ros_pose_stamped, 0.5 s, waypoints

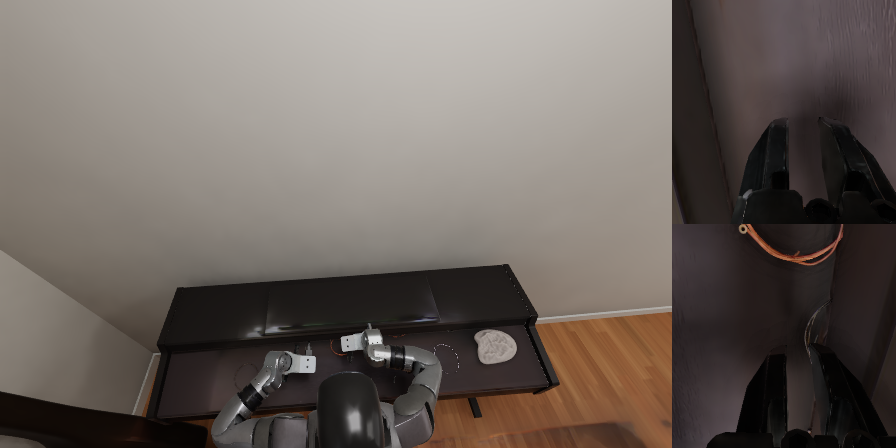R 280 -83 48, 29 5 -96, 96 4 29, 13. L 221 145 63, 20 -30 -93, -95 16 -25, 16. Camera -87 17 1072, 68 -3 -73, -7 -100 -3
right_pose: {position: {x: 0.2797, y: -0.0827, z: 0.0478}, orientation: {x: 0.682, y: 0.716, z: 0.118, w: 0.088}}
right_gripper: {position: 0.0125}
left_pose: {position: {x: 0.2214, y: 0.1447, z: 0.0632}, orientation: {x: 0.623, y: -0.760, z: 0.184, w: 0.020}}
left_gripper: {position: 0.0162}

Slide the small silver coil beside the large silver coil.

right_pose: {position: {x: 0.2913, y: -0.0733, z: 0.0406}, orientation: {x: 0.676, y: 0.719, z: 0.126, w: 0.097}}
right_gripper: {position: 0.0120}
left_pose: {position: {x: 0.2228, y: 0.1424, z: 0.0642}, orientation: {x: 0.619, y: -0.763, z: 0.187, w: 0.016}}
left_gripper: {position: 0.0161}
